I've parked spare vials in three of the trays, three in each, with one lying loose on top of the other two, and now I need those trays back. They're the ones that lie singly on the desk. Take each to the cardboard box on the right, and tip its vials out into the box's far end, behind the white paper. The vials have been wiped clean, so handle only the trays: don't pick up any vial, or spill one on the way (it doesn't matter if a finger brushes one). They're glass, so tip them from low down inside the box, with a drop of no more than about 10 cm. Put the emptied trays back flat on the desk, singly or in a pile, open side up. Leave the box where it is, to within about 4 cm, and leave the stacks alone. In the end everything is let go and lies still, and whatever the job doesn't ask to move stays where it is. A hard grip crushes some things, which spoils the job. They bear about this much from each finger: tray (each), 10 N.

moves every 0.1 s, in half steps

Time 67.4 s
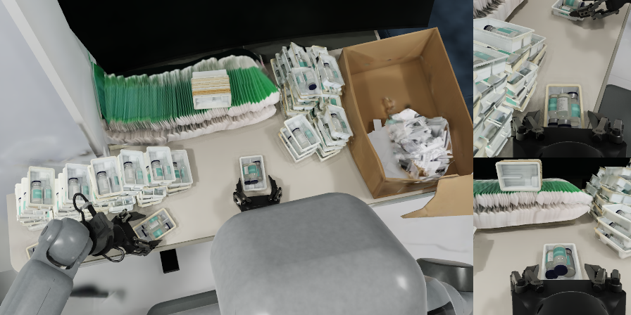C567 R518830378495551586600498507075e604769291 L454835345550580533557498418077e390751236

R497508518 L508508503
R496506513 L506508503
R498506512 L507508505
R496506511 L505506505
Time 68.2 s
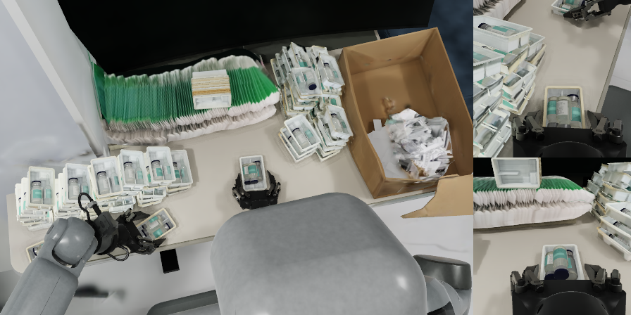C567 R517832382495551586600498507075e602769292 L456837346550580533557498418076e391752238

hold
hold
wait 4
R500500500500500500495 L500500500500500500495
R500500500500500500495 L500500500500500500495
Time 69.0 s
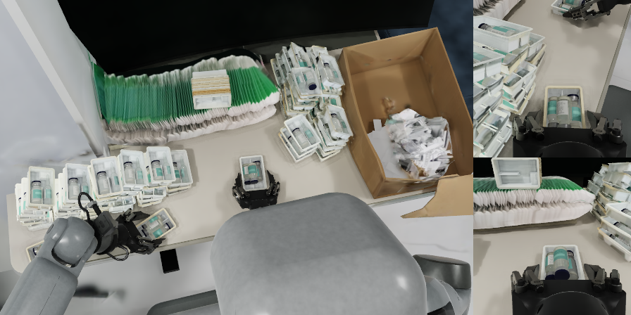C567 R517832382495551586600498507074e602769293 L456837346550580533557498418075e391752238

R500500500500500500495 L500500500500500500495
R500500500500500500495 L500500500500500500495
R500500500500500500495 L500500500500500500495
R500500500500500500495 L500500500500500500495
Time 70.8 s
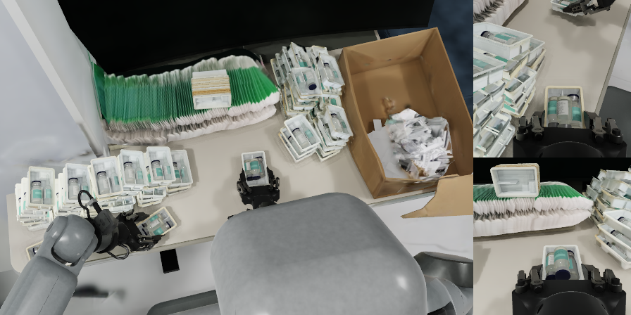C567 R519827384494552585600499507060e605767293 L457834346550581532557498418060e390751238

R529470517 L508476501
R522482512 L504486501
R517492507 L502494502
R511498504
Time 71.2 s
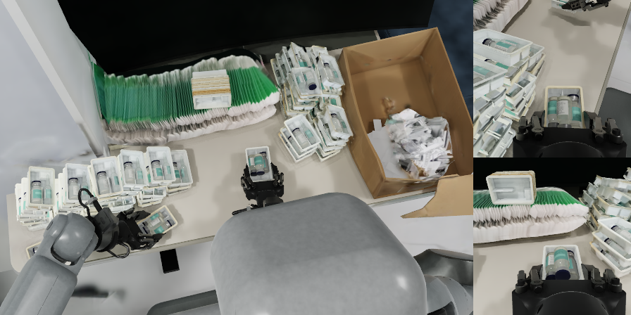C567 R521824385495552586600499507060e607766294 L457832347550580533557498418060e390751238

R510498502
R510498502
R508498501
R506498501
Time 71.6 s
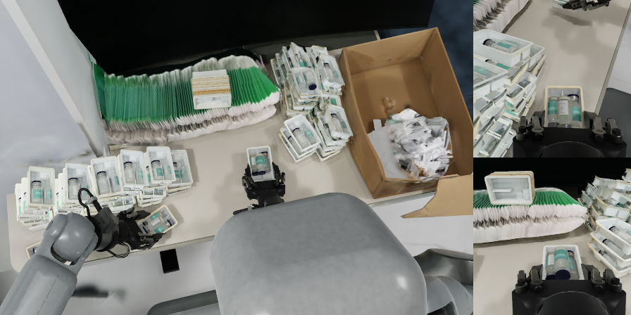C567 R522824385495551586600499507060e607765294 L457832347550580533557498418060e390751238

hold
hold
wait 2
R504486503500500500495 L515498497
R507472505500500500508 L527496495
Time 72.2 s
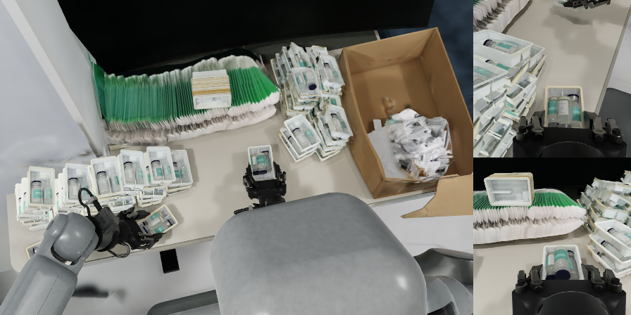C567 R522822385495552586600498507060e609764294 L458831347550580533558498418060e390751239

R515452509 L553494497500508500500
R520436512 L567496500500514500500
R527430517 L568494508500516498500
R531430520 L557496510500516498500
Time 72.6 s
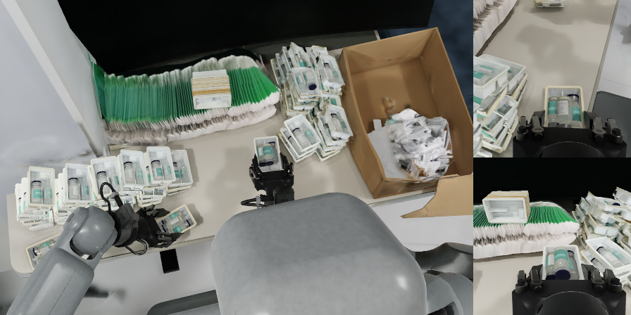C567 R526813387495552585600498507060e613761295 L469830346552580528551497414060e393754243

R533436520 L547498512500514500500
R537438521 L545500512500514500500
R543440522 L547500512500516500500
R544438526 L547500512502518500500
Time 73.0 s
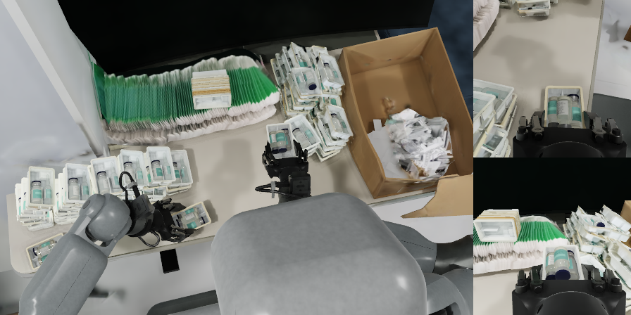C567 R534799391495552585600498507060e621753297 L480830349556580522539498408060e396757252

R527460517 L529500509502510500500
R531464520 L529502509500512500500
R541464522 L538502513500518500500
R556450530 L548498517500522500500
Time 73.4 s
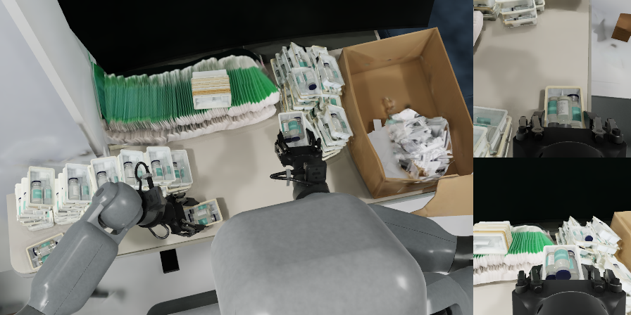C567 R540793394495552585600499507060e626746297 L486830350558580517531498405060e398759259

R537466521 L527502509500514502500
R539470521502498498500 L534502514500520500500
R544472524 L550504517500534500500
R565466534 L559500525502538500500
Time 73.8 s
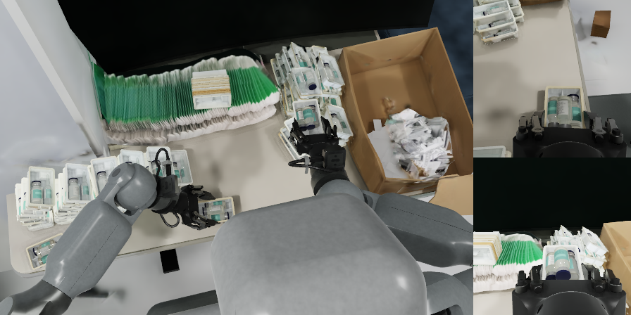C567 R550786399494552585600499508060e634735297 L496830352560580504509498400060e404759272

R565468532 L550504525500538502500
R567472534 L546508525500538502500
R567476536 L546510527500538502500
R571480537 L531524520500524502500
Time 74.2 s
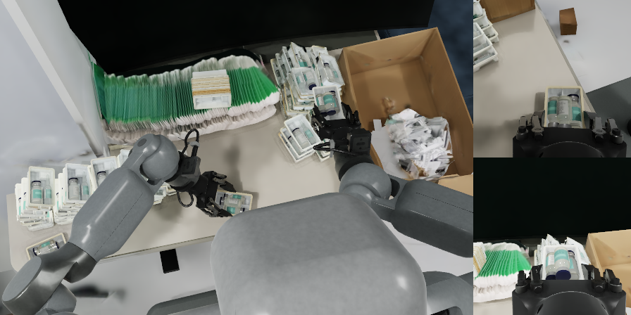C567 R560781405493551586600499508060e639723295 L505830355559580489484498401060e412758288

R570482539 L520534516500510502500
R570488541 L507534507498504502500
R570492543 L511524506500504500500e510490522
R570502543 L507516505e502486521
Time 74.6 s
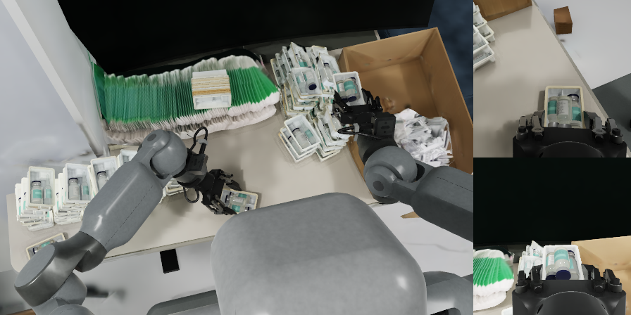C567 R572779412493551586600499508060e643713294 L508836357558580485478498402060e417757293

R569506545 L504514503500504502500
R568516543 L504508501
R564522542500500500500 L504502501
R562530540
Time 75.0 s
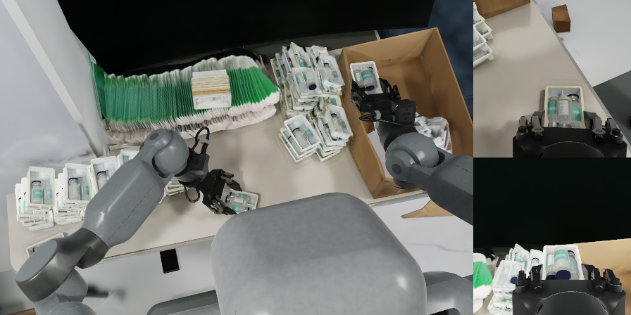C567 R585782422493551586600499509060e644710293 L508837357558580484477498403060e417756295

R562534540
R556542539
R544550536 Le493488507
R536554535 Le492488509
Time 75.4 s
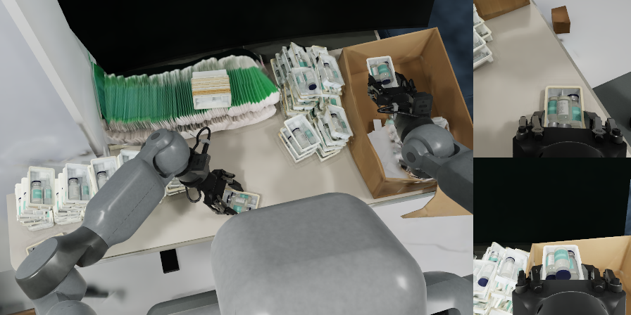C567 R597789430494551586600497509060e643713294 L509837357558580484476498403060e417755296

R532556534
R530558534
R529560534
R525562533
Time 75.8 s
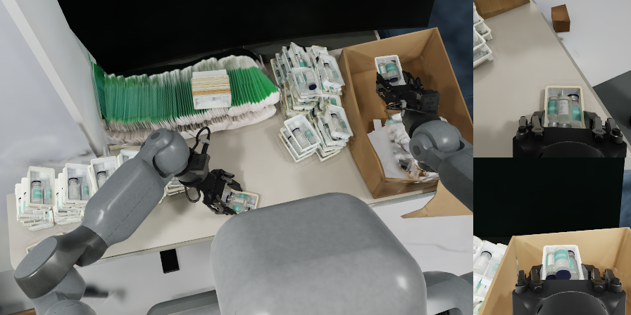C567 R604799437494551586600497509060e640721296 L509837357557580484476498403060e417755296

R523564533
R519562532499494492500
R515554529501488484500
R505538519502492490500 Le493490507
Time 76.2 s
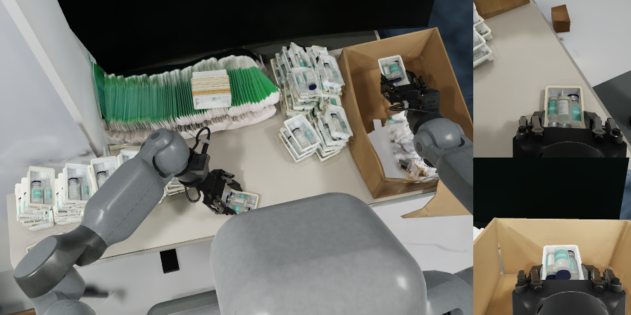C567 R609808442494551586599490513060e636728299 L509837357557580484477498403060e417754296

R503532517502492490500 Le493488507
R498532514501490486500
R501530514500492488500
R494524511501494492500
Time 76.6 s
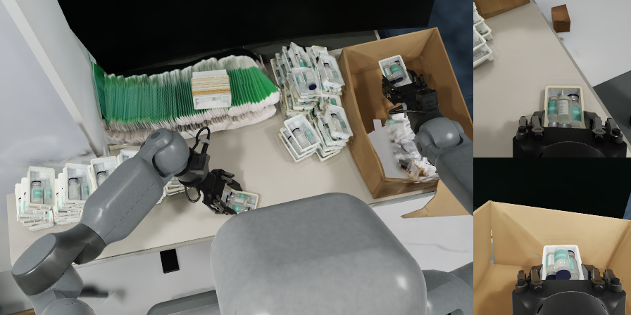C567 R612813446494551586596479519060e634731302 L509837357557580484477498403060e416753297

R494520509501496494500
R489516504503480470500
R489510502506466446500
R490506500509456428500
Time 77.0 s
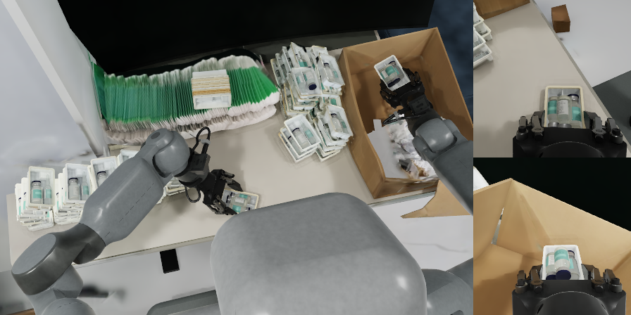C567 R610815447493550586586458531060e633732304 L509837357557580484477498403060e416753297

R502500502511452417500
R506498501510448410500
R506496501511446406500
R506496503513448407500
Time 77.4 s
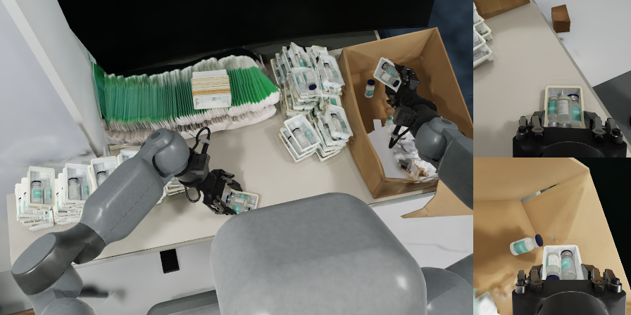C567 R606814447491547588515414548060e633727307 L509837357557580484477498403060e416753297

R506498503512448409500
R502500500510448412500
R508500501509452414500 Le495492505
R508498501509460428500 Le493492505
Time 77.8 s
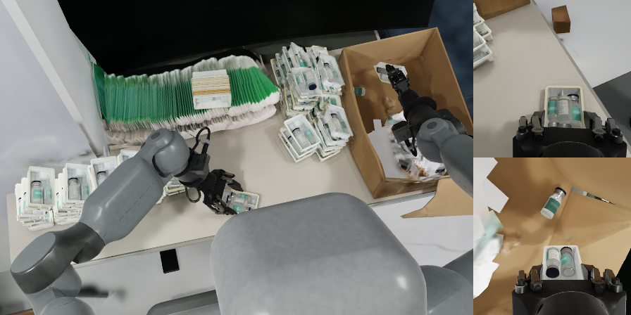C567 R603815445488546588445424533060e633723310 L509837357558580484477498403060e415752297

R506500501507466438500
R505498505507474452500
R503496509508480465500
R504496511508482467500
